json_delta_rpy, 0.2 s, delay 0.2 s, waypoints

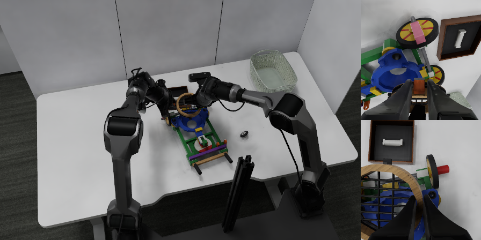R 402 -29 131, 45 1 -89, -1 -100 -2, 8. L 410 79 135, 15 -49 -86, 97 -9 22, 17. Camera -433 230 1231, 57 -12 -81, -21 -98 0

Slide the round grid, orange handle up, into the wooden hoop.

{"right": {"position": {"x": 0.3, "y": 1.5, "z": 0.7}, "rotation": {"roll": 0.5, "pitch": -0.3, "yaw": 0.0}, "grip": 0.00}, "left": {"position": {"x": -0.8, "y": 6.2, "z": 5.2}, "rotation": {"roll": -0.1, "pitch": 0.0, "yaw": 0.0}, "grip": 0.32}}
